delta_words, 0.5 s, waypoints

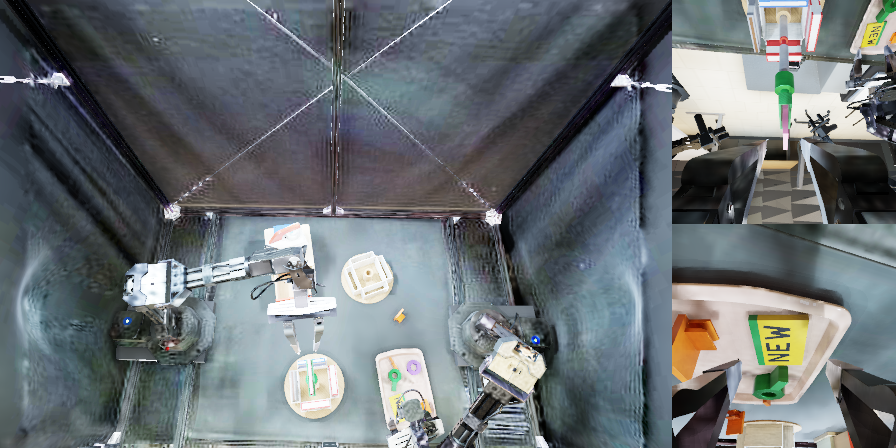R 217 1211 -10, -17 82 54, -96 0 -29, 61. L -49 904 133, 9 70 -71, 99 -1 12, 28. Camera 1256, 2 90 44, 100 -2 0

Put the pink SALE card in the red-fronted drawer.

R right 0 L right 7 down 26 near 30 tipnear 1
